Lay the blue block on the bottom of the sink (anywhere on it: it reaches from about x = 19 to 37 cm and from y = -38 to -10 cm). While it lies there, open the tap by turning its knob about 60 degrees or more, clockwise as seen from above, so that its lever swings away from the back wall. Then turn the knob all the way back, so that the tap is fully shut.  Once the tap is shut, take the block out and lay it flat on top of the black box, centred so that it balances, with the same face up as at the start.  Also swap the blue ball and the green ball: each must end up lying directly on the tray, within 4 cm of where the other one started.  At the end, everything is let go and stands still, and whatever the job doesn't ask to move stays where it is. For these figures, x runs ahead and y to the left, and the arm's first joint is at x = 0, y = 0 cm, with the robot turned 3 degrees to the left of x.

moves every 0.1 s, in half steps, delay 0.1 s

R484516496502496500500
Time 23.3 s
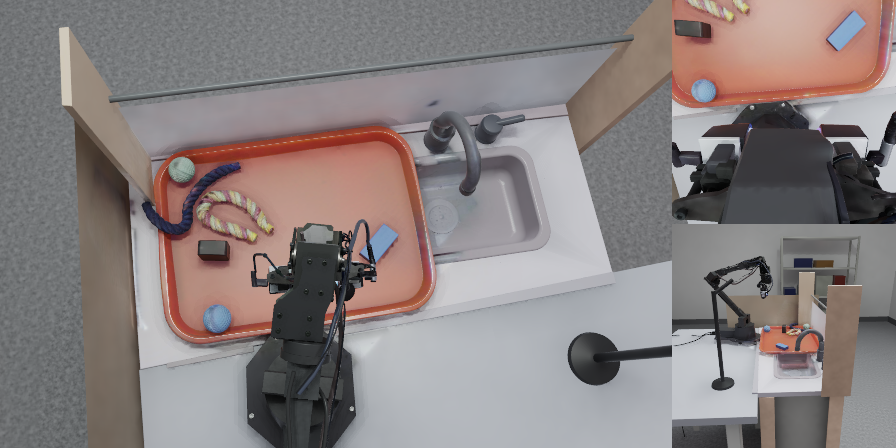C574 R504664279501600508400502492042

R469534493504490500500
R453548489502484500500
R449556486500482500500
R453554487500480500500
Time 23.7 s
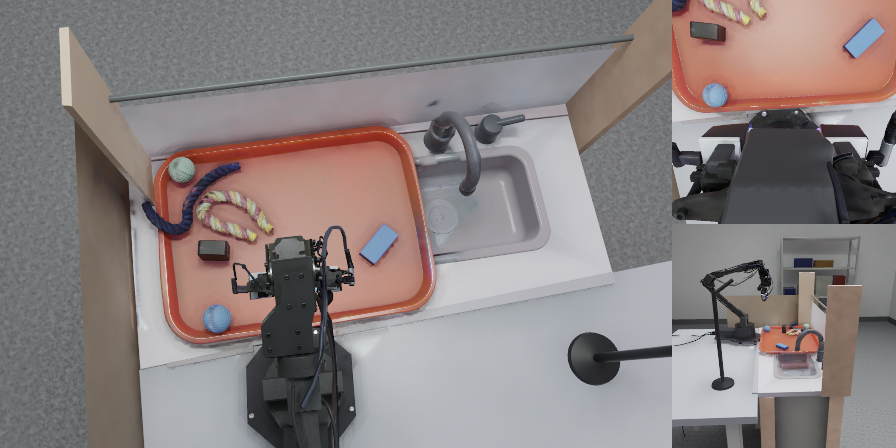C574 R495670278499599513401501486042

R453554487498480498500
R451556489498480498500
R449560486498480498500
R451560487498482496500
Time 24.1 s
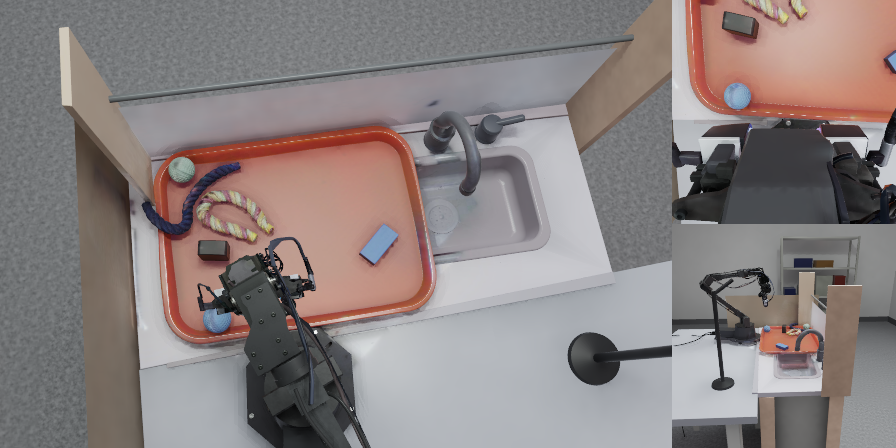C574 R484679277495599516403499476042

R451560485498480496500
R455558485499480494500
R463560486499480494500
R473560489498482496500
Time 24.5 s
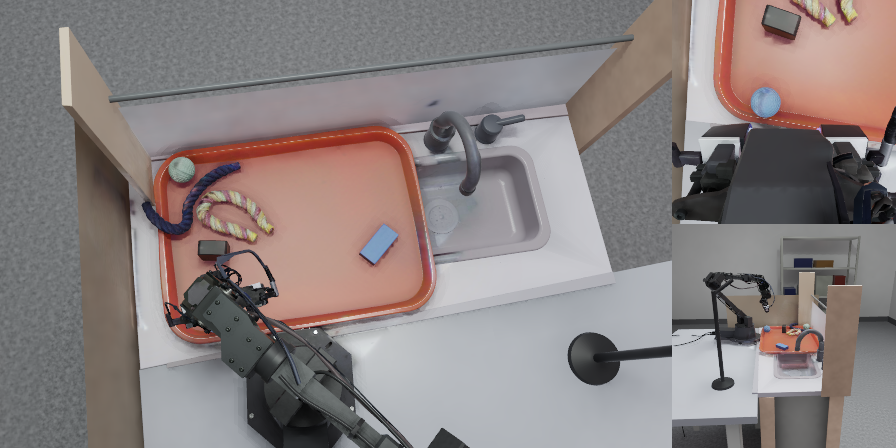C574 R475687275492598517406498466042

R485554492499486494500
R491546493499490494500
R493536493501492494500
R501532494499492494500
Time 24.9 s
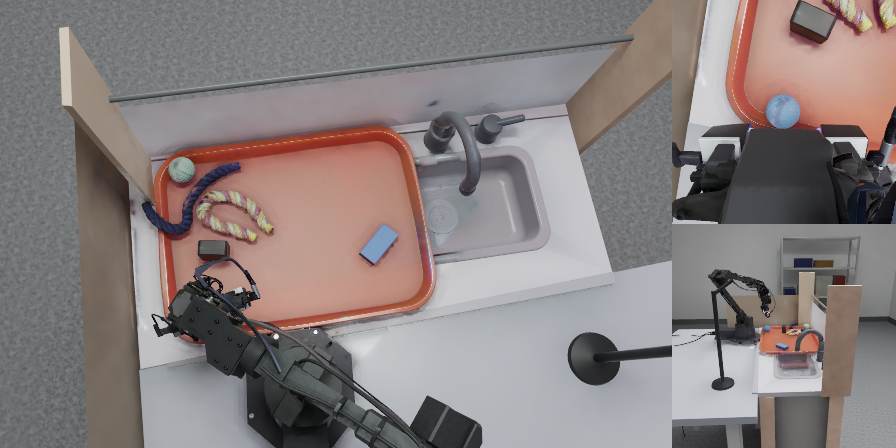C574 R470695274490598518409498460042

R502530496499490494500
R504528496499492494500
R506528497499492494500
R506526497499492494500
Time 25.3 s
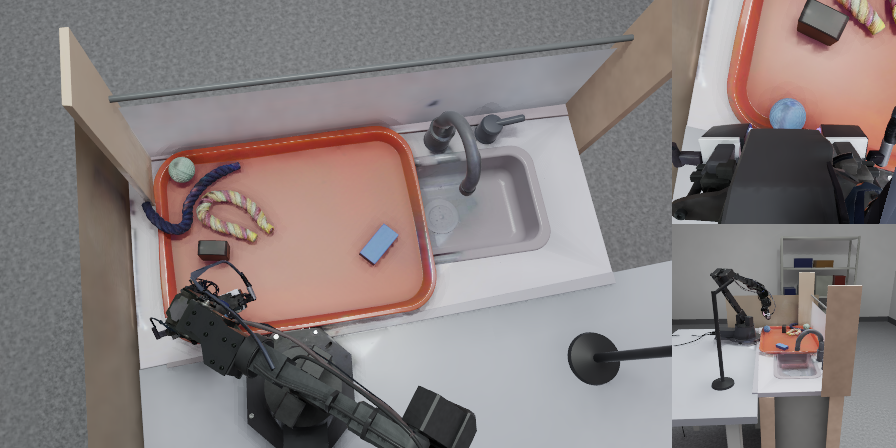C574 R468699274489598518410498457042

R506526497499492494500
R506526497499492494500
R508520497499494494500
R509514495499496494500
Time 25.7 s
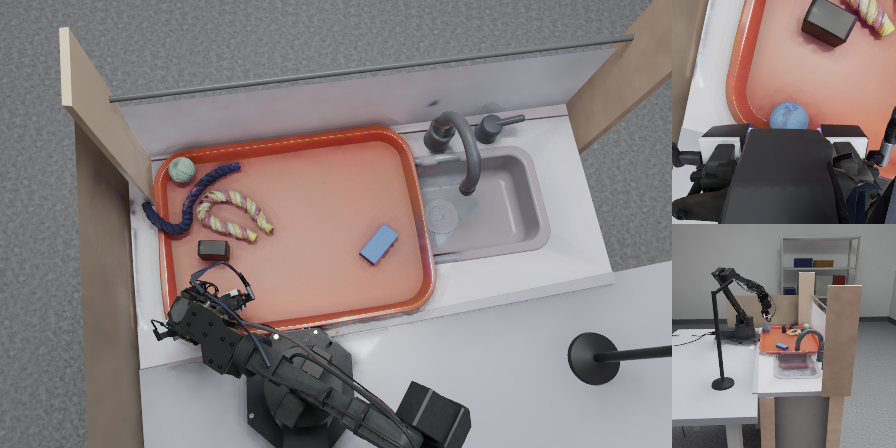C574 R468702274489598518411498455042

R508510497499496494500
R508510497499496494500
R508510497497496494500
R508510497497496494500
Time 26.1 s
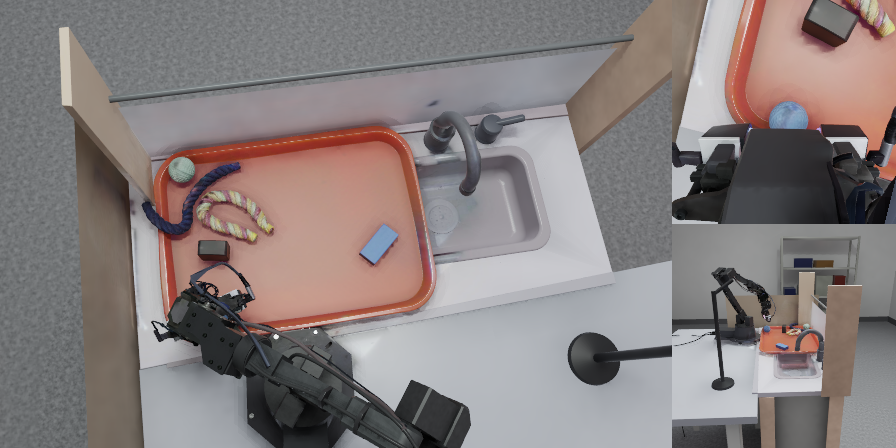C574 R468702274489598519411499454042

R508510497498498496500
R508510497
R508510497496498496500
R508510497497498494500
R508510497
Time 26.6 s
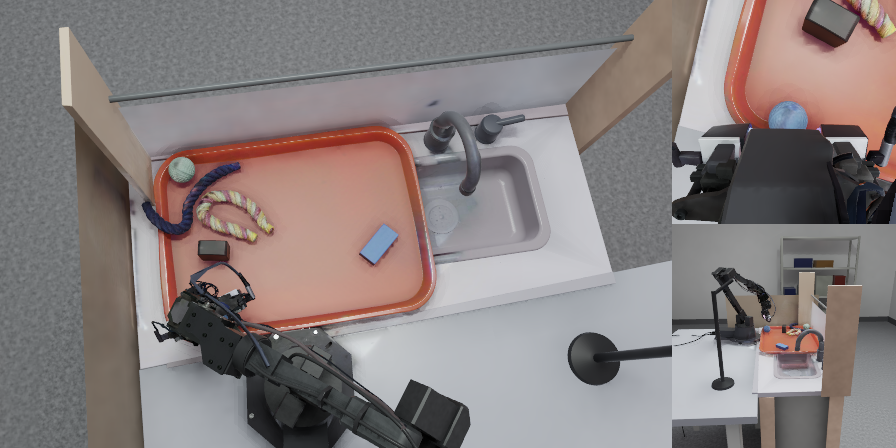C574 R468702274489598519411499453042

R508510497
R508508497
R508510497
R508510497
R508510497
R508510497
R508510497
R508510497
R506508497
R504504496
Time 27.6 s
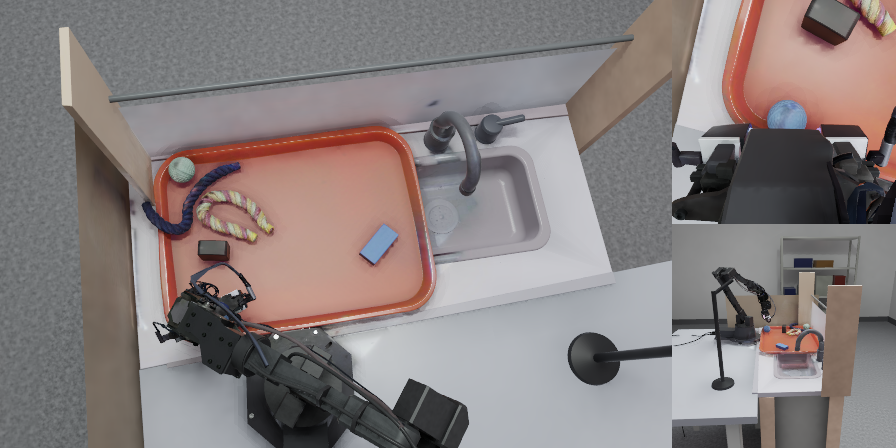C574 R468703274490598518412500453042

R504504498
R504504498
R504504498
R504504498
R506526501500502498500
R508548503498506500500
R510554501
R508550501
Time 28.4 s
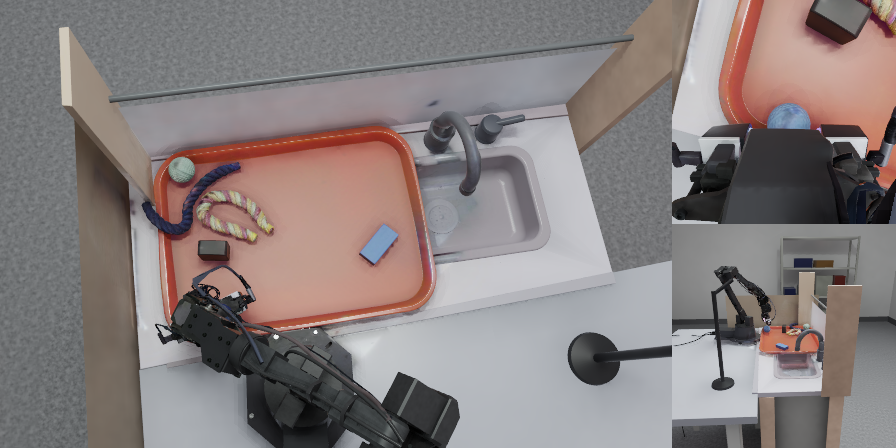C574 R468708274489598518412499453042

R506538501
R508532501
R506518501500500498460
R508508499500500496460
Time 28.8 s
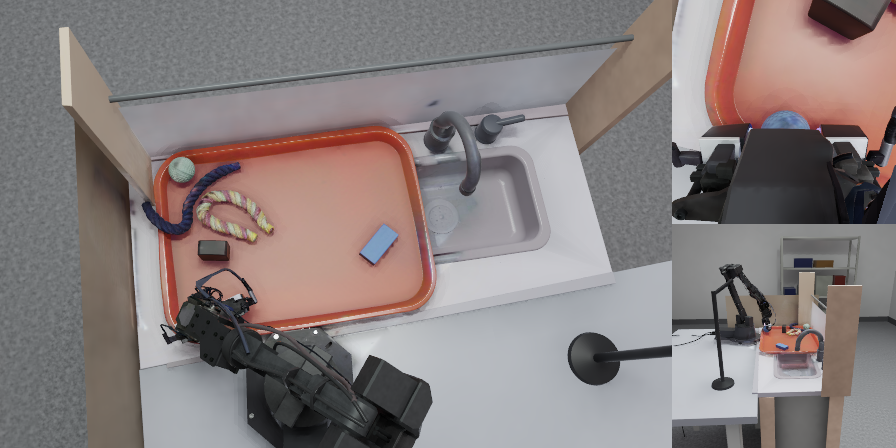C574 R468715275490598517412499453036

R506504499500502498465
R504504498498500498465
R506504499498500498465
R500482496498498500490
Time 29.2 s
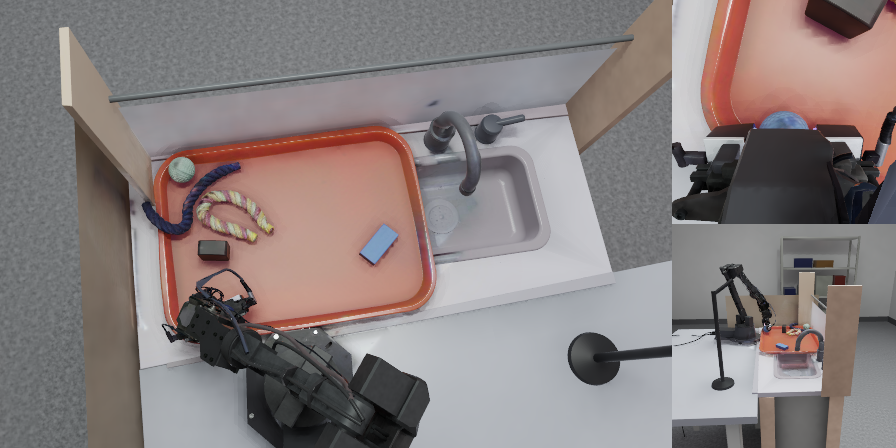C574 R468715275490598518411500454036

R494460495498498504490
R495424493
R494396495
R492428499503498506490
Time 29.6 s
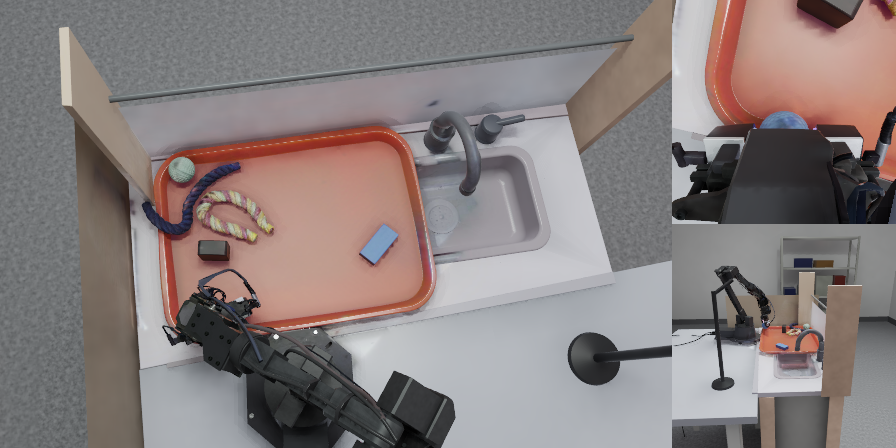C574 R470706273493599515411500455036

R490470501503496506490
R496494500
R498496500
R498496500
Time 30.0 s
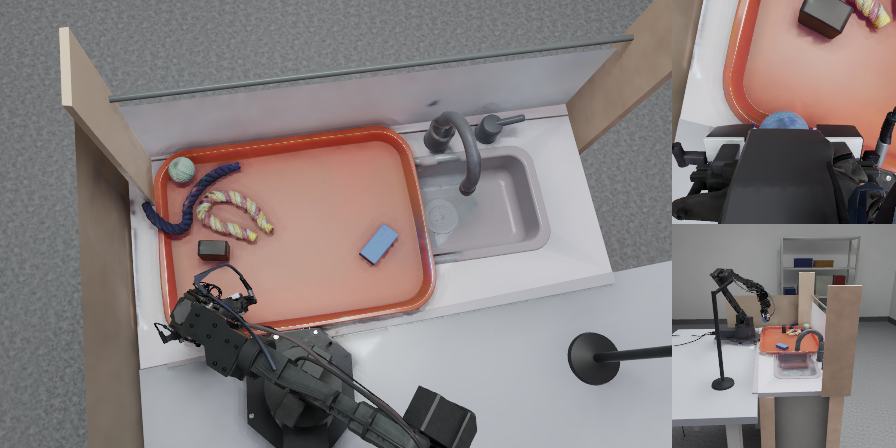C574 R470700273490598517411499455036

R496496500
R496496500
R498496500
R498496500
R496496500
R496496500
R496496500
R498496500
R498496500
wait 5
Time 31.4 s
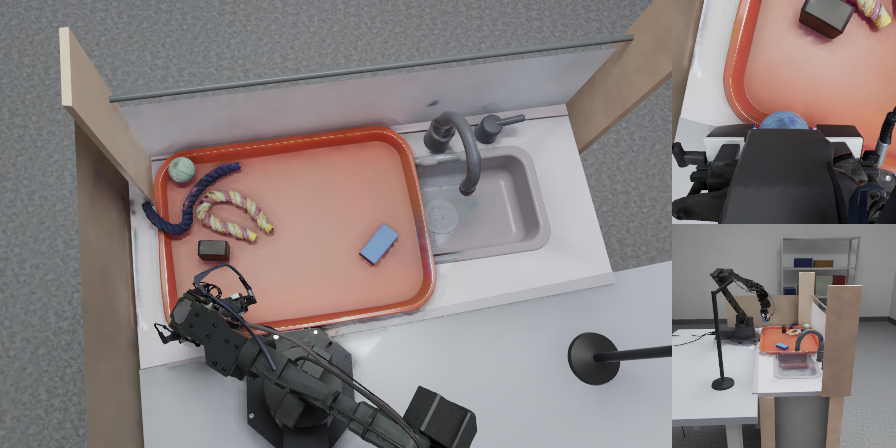C574 R469700273490598516411499454036

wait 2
R516504516500496500490
R533508532502494500490
R547512545500496500490
R555516548498492500490
R554516544498496498490
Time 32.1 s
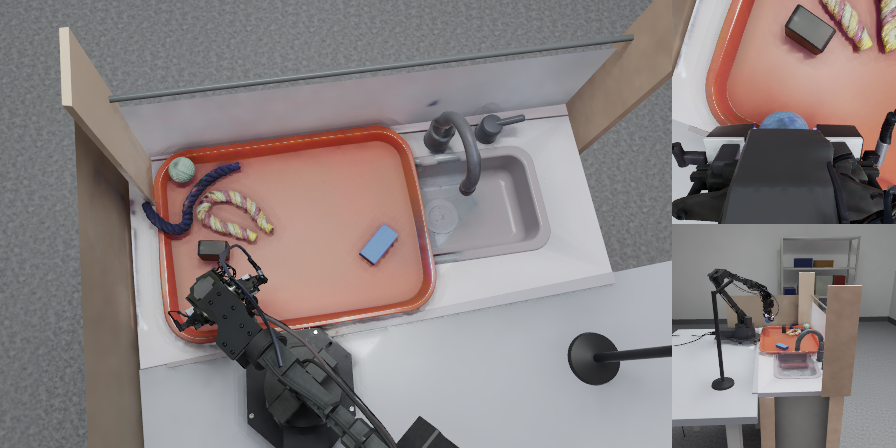C574 R475700280488598516417499444036

R551516546500494498490
R551518550500490500490
R543514545500496500490
R529528525
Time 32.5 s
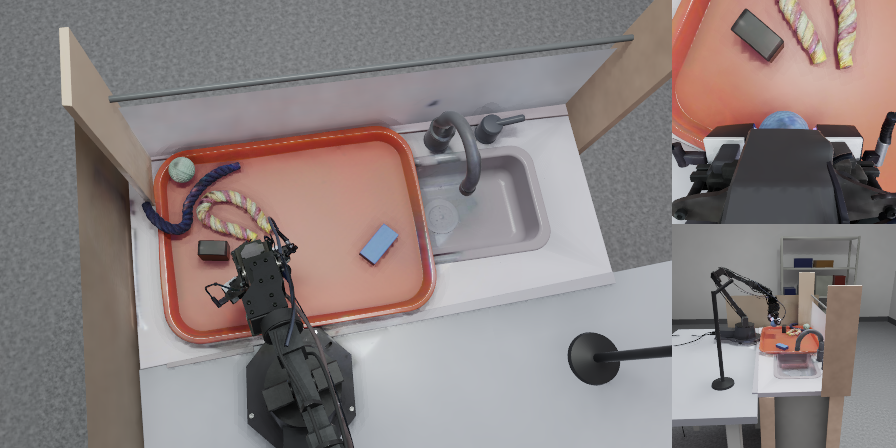C574 R484703289488598516423501436036

R515536514498504500490
R514540502494504499490
R513536495494504499490
R509532493
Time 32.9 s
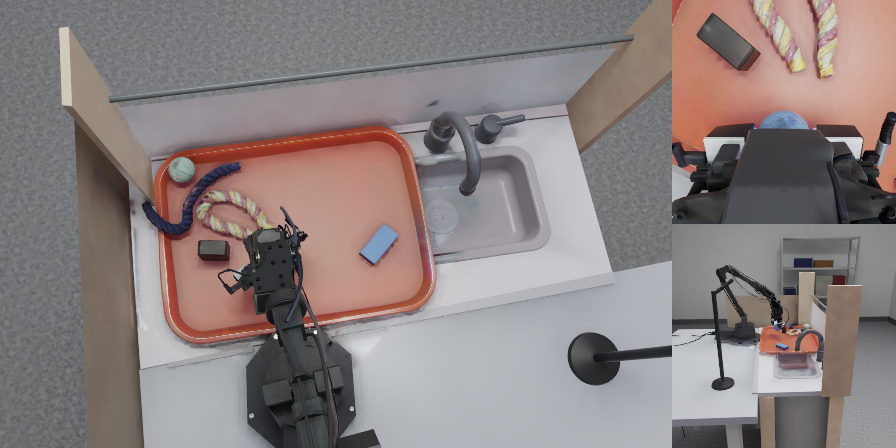C574 R487708293487598517423501436036

R505528494
R503526494
R505522492
R503522492496500498490
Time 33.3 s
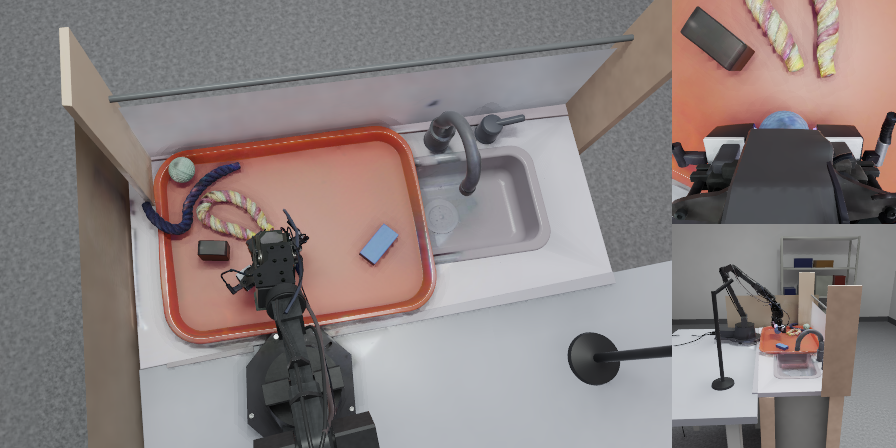C574 R487711294487598517423501437036

R503524492
R503524490
R505516492498500500514
R505510492498500500506
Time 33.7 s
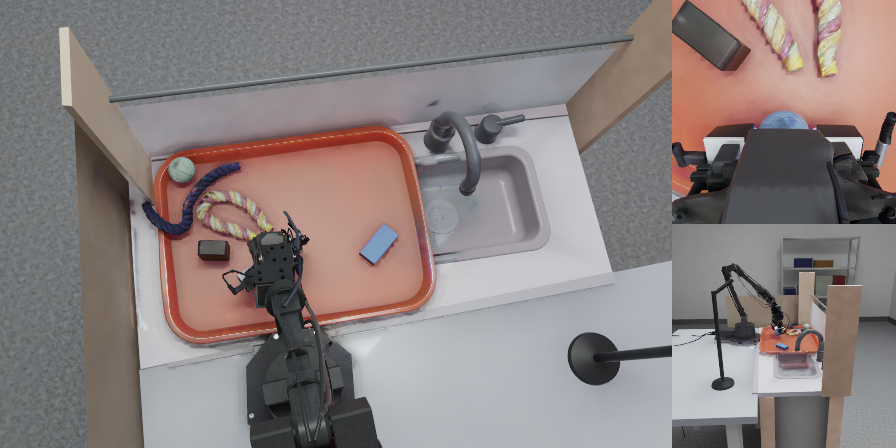C574 R487714294488598516423501437036

R505510492496502500505
R503510492
R503508492
R503506492
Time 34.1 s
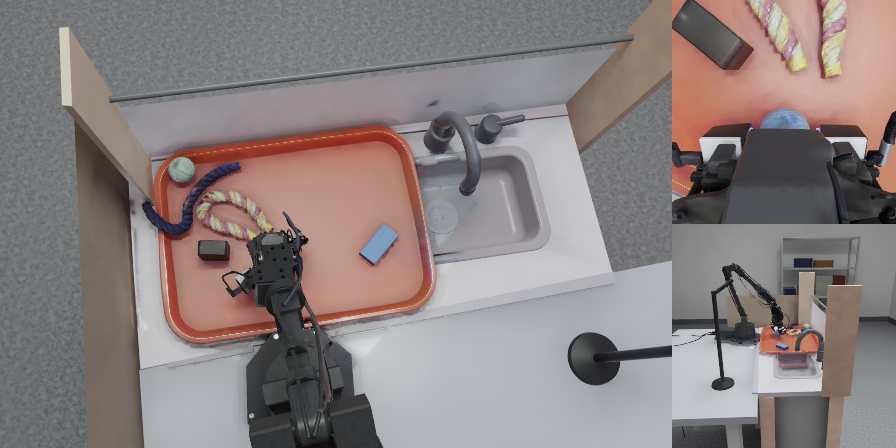C574 R487714294487598516423500436041

R505508492
R505506494
R505508492
R503506492
R503508492
R505508492
R505508492
R503508492
R503508492
R505508492
R505508492
R505508492
R503508492
R503508492
R505508492
R505508492
R503508492
R503508492
R505506492
R505508492
R503508492
R503508492
R505508492
R505508492
R505508492
R509478495500502498500
R512448497502504496500
R497424510508502501500
R479412526513500507500
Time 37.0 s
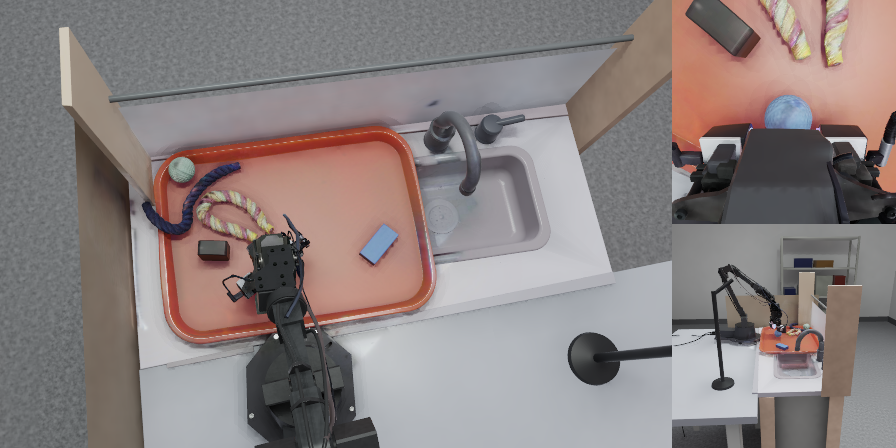C574 R488709292488598514424500435041

R461442542515496514500
R452478553516494516500
R452496555516494516500
R470502535509496509500
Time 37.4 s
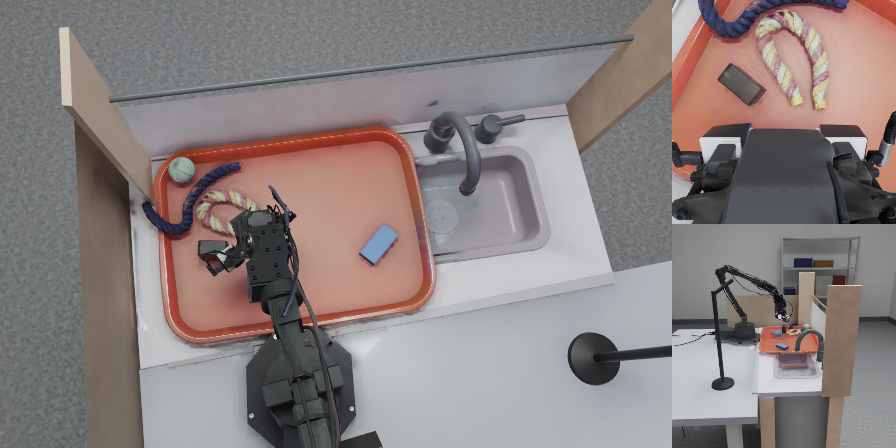C574 R479698301477594525425499434041

R468500537511498509500
R456498550515496514500
R450496557517494514500
R472498535509498507500
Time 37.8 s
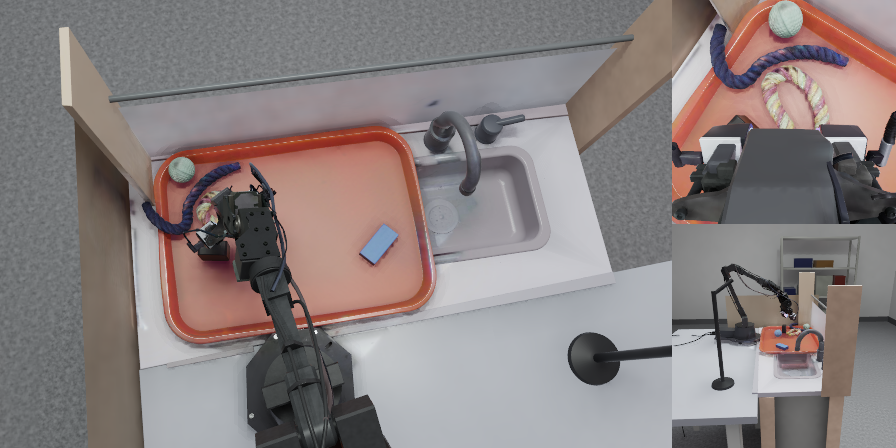C574 R471697310468589533427499432041

R470498535509498509500
R457496548515498514500
R450496557519496514500
R470500533509498507500
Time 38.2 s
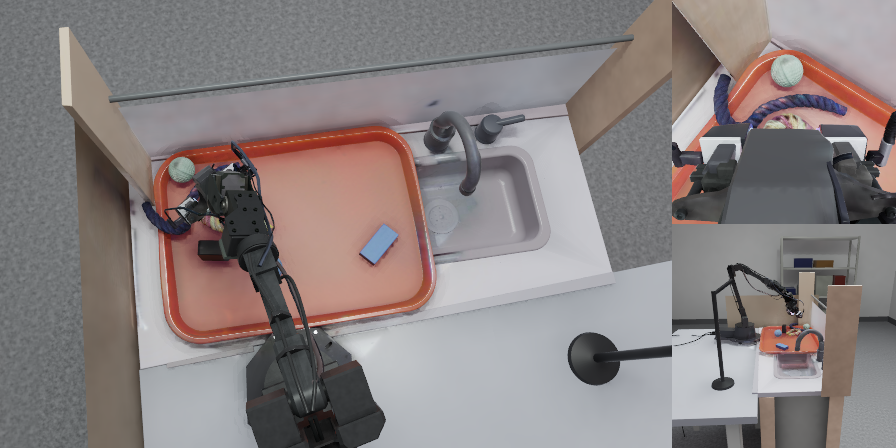C574 R463695319459582541429500430041

R477512530509498509500
R472518535513498511500
R474524535511500511500
R479520528509498509500
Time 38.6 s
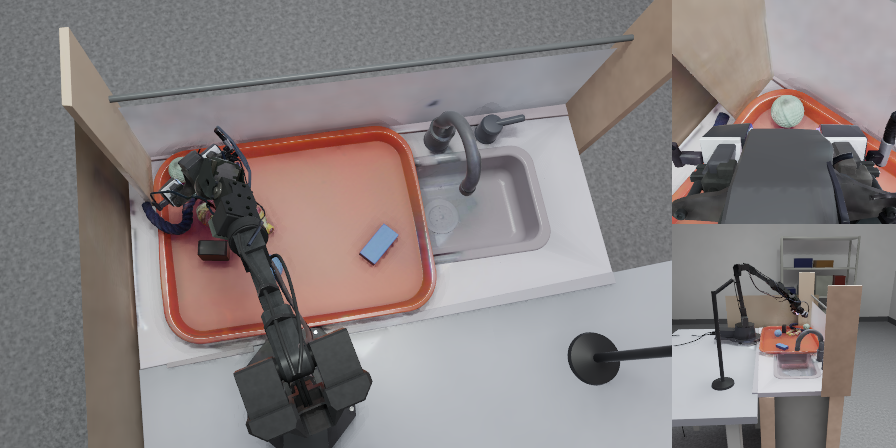C574 R457697325452575546431500428041

R490512517
R497518508502502500500
R497522506504502500500
R500526504502502502500
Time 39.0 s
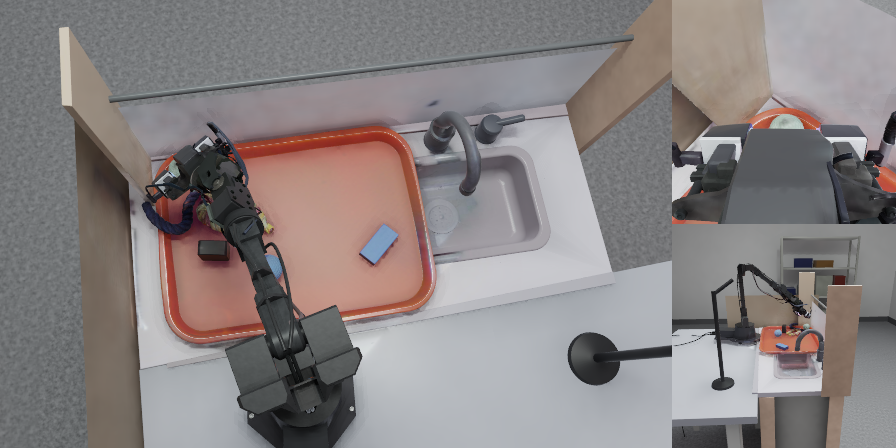C574 R455698328449571549431500427041

R500526500
R502528498498502500500
R504530496
R505530494496502500500
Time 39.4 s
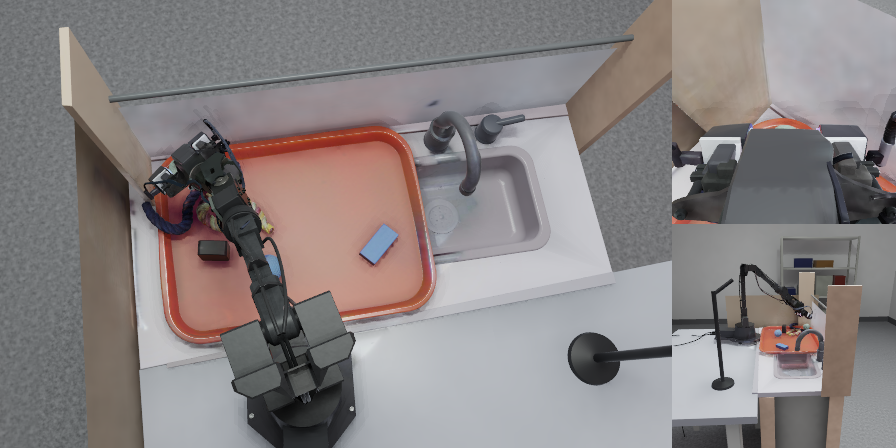C574 R454700329446567551432501427041

R505526494
R507520495
R507516493
R507514493
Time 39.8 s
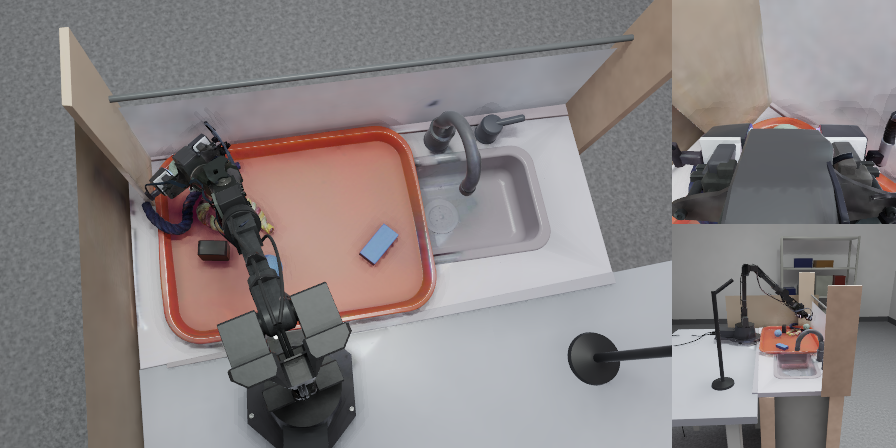C574 R453702330446567551432500427041

R509514493
R507514493
R507516493
R507514493
R509514493
R507514493
R507514493
R507514493
R509514493
R507514493
R506510497
R506510497
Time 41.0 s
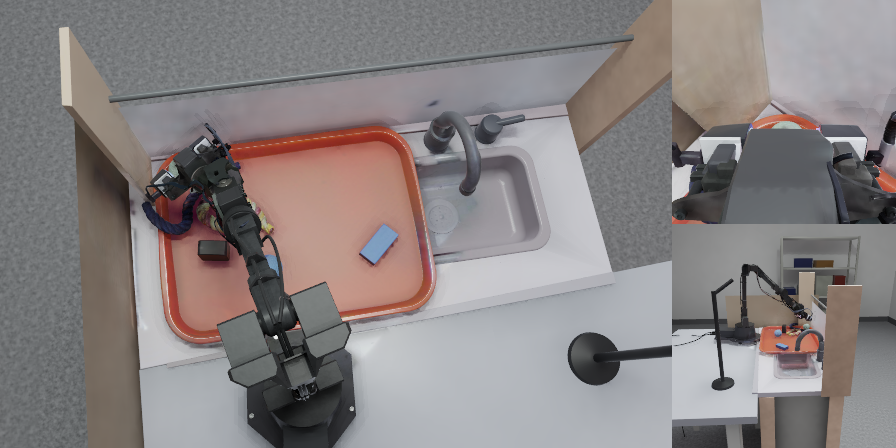C574 R454702329446567550432500427041

R506510497
R504510496
R506510497
R506510497
R504508496
R504508496
R506508497
R504508496
R504508496
R506508497
R502530502
R495552508500500498500
R491556507
R487546505496500502500
R487534505
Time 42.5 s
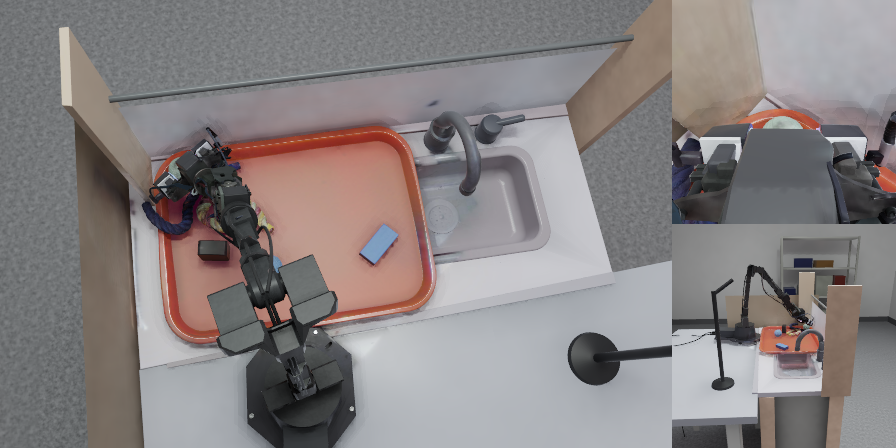C574 R453710331447567551431501427041

R492532503
R494518503500498500460
R496506502500498500460
R496500502500500500464
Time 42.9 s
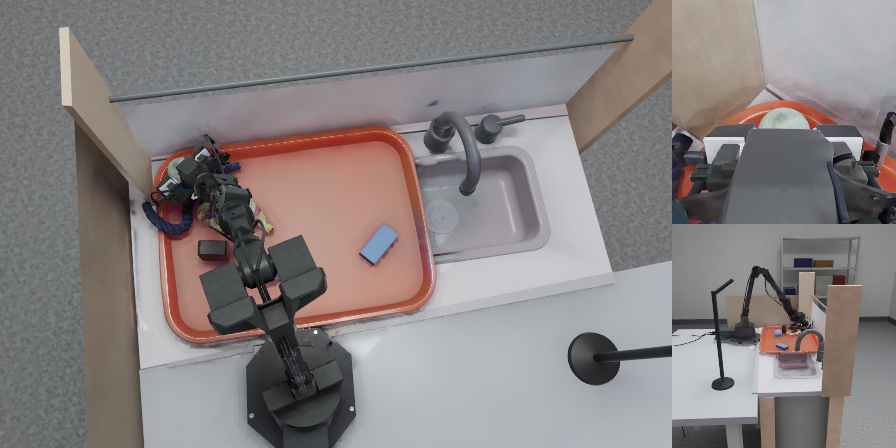C574 R452715331447568550432500427036

R498500502500500500464
R498500502500500500465
R510484499
R521468494500504496490
R526434487500502498490
R526404479
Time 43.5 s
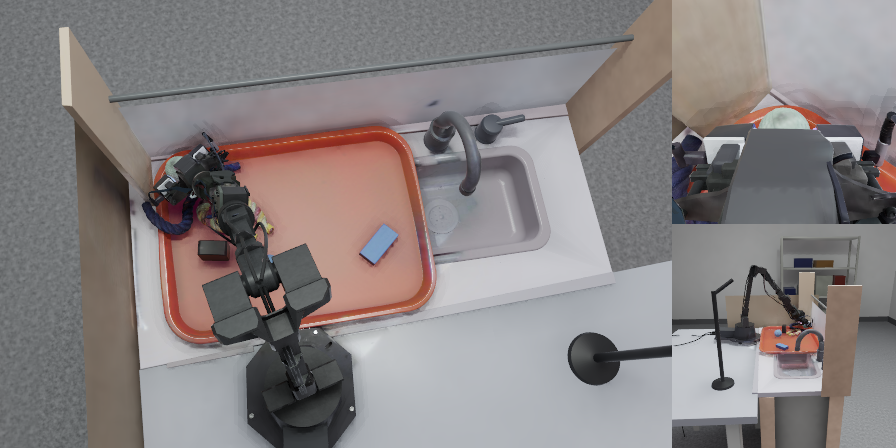C574 R452709329445569548433499425036

R522438486
R512478497
R506506497
R506506497
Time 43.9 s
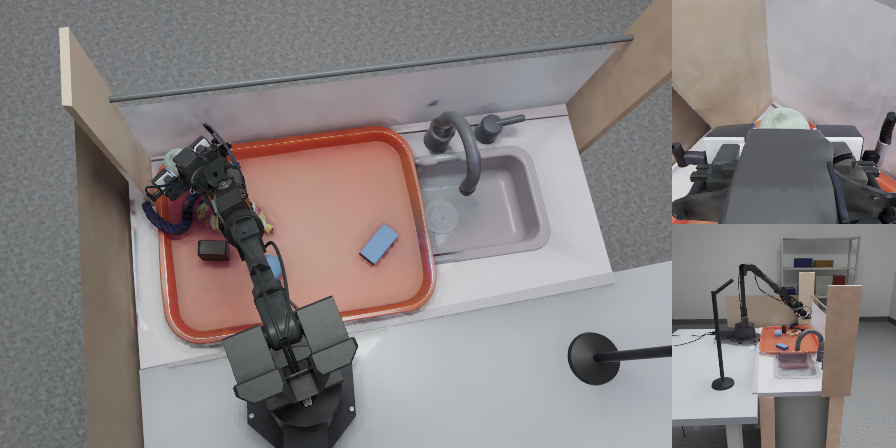C574 R454699328446567551432501426036

R506506497
R506506497
R506506497
R506506497
R506504499
R506504501
R504504500
R506504499
R506504499
R504502498
R504502498
R506504501
R506504501
R504502498
R504502500
R506504501
R504504498
R504502498
R506502501
R506504501
R504504498
R508498479495502493490
R511496457491504489490
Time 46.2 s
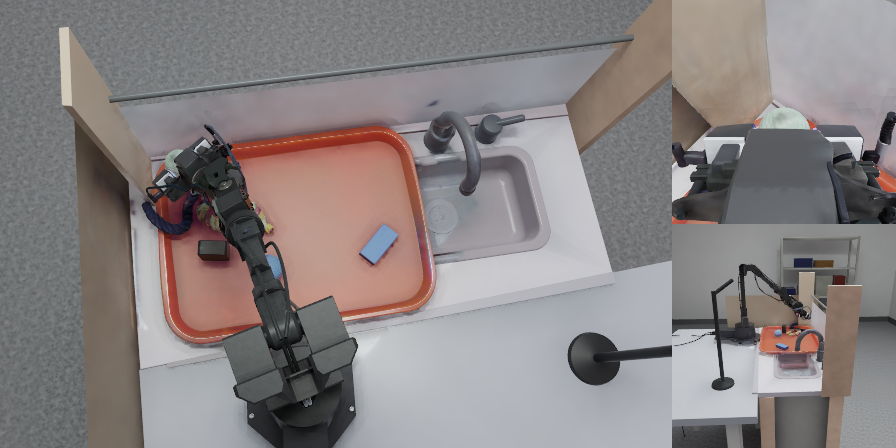C574 R456701327448570549432500427036

R515490439488506485490
R514490429484506484490
R511492435485502486490
R513494435484502484490
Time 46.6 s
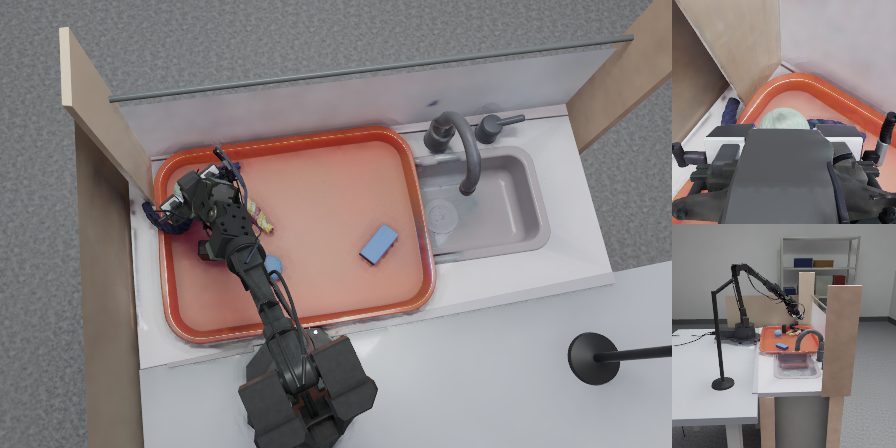C574 R459699315458580544428499431036

R518496430482506480490
R512494447487504487490
R512496447491502491490
R517500435489504489490
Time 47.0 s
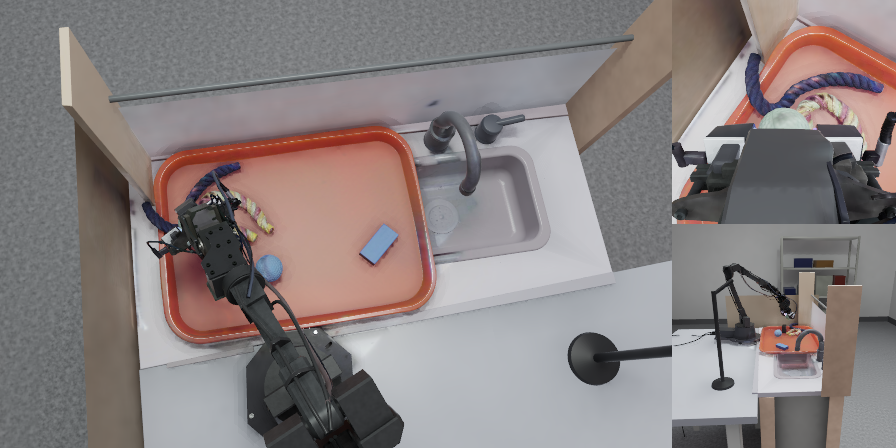C574 R462698304467587537425499434036

R518502432489502489490
R517504433487504487490
R520508428485506486490
R518510432487504487490
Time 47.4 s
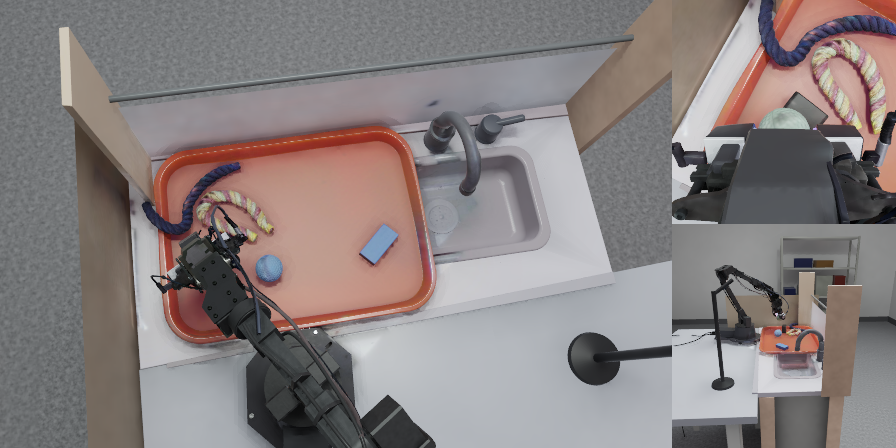C574 R465699291476593529421499438036

R517516433486504484490
R517520433482506482490
R513516455487502487490
R507526477494498495490
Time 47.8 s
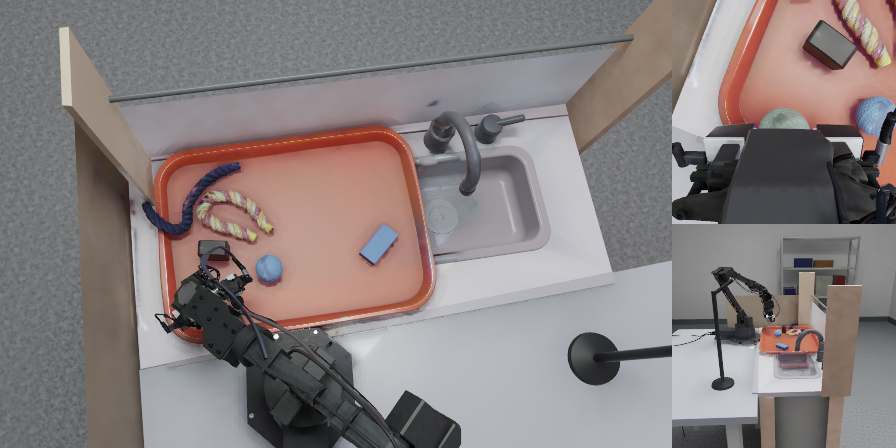C574 R468702278487598518419500442036

R504538486
R502540486
R501530490
R502524496
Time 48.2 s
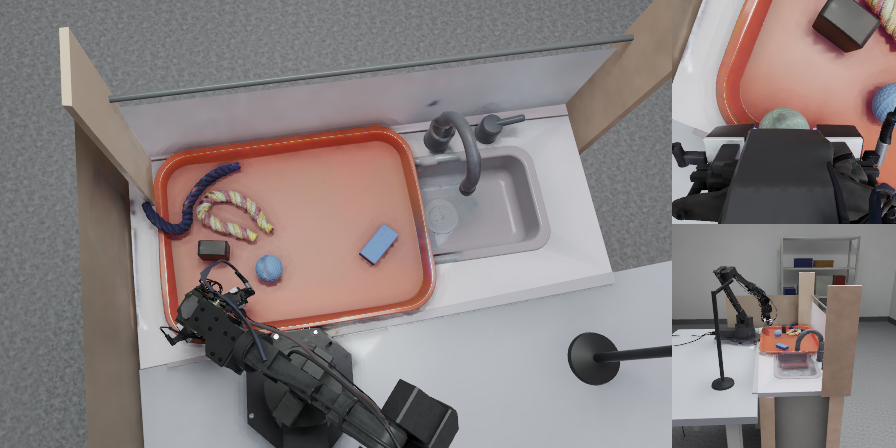C574 R469709275488598516419500442036

R502522500
R502522500500502498490
R502518500
R502518500
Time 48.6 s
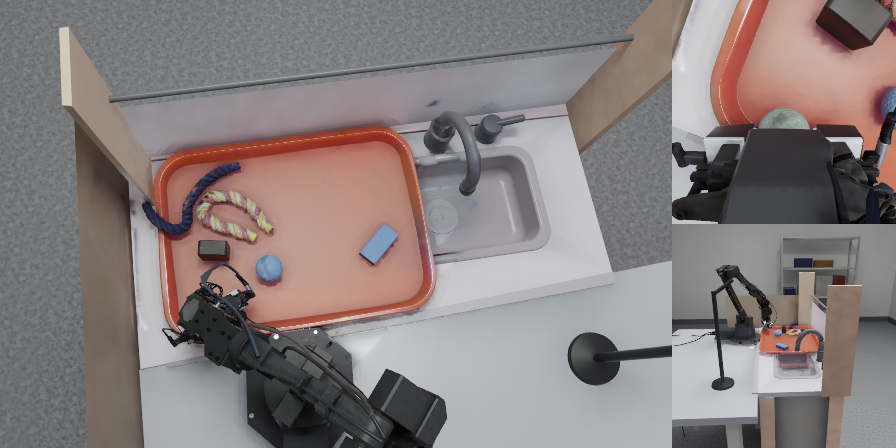C574 R469712275488598516418500442036

R502518500
R504518500
R502512500
R502506500500502498514
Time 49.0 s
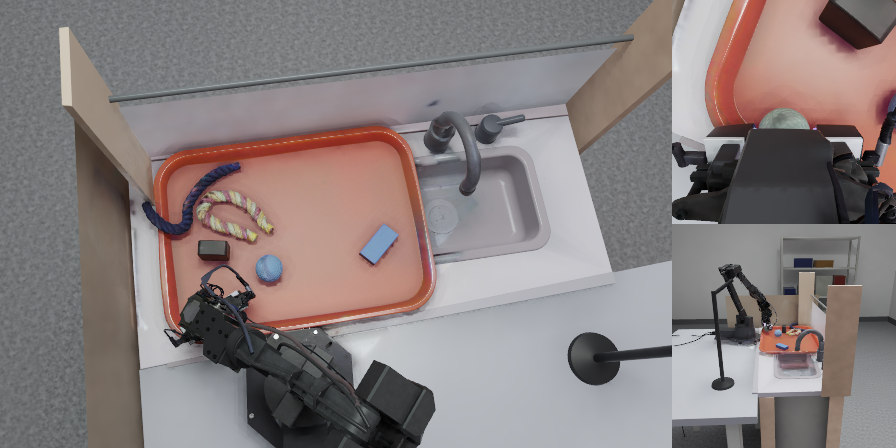C574 R469715275489598516419500442036

R502504500500502500506
R502504500500500500505
hold
hold
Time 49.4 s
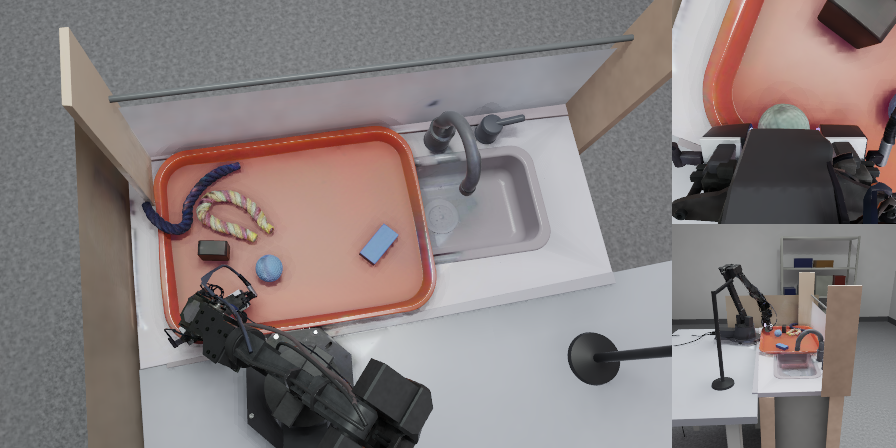C574 R469715275489598516418500442040

hold
hold
hold
hold
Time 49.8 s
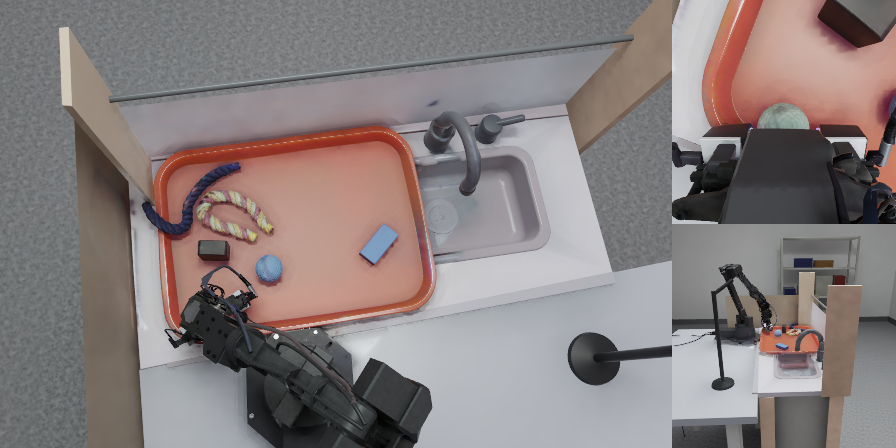C574 R469715275489598516418500442040

hold
R496470498500498502500
R491440493500498504500
R501414508501500506500
R510400523503500508500
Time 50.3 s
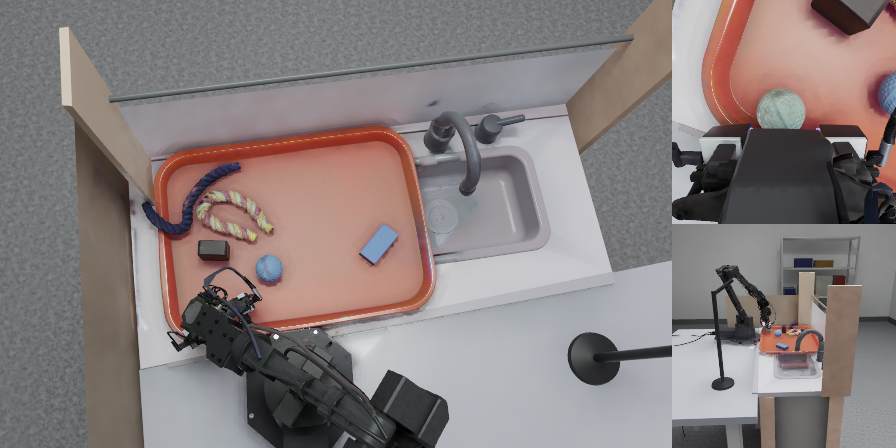C574 R471708273491599514420501440040

R528426541503502508500
R539456553503500508500
R544470553502502504500
R542484553
